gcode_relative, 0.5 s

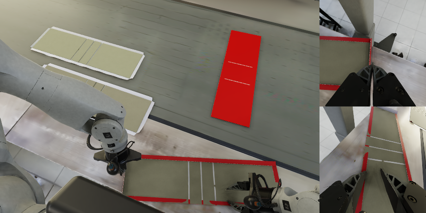R 249 -225 20, -5 60 -80, 90 38 23, 39. L 177 141 35, -31 -13 -94, -39 92 0, 0. Camera 91 -41 771, 45 19 -87, 38 -93 0

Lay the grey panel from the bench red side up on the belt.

T1 G91 G1 X-7.8 Y-12.8 Z19.8 A3.2 B-5.9 C-0.1 S42.1
T2 G91 G1 X0.4 Y-0.9 Z-9.7 A0.1 B-0.1 C-0.1 S32.0
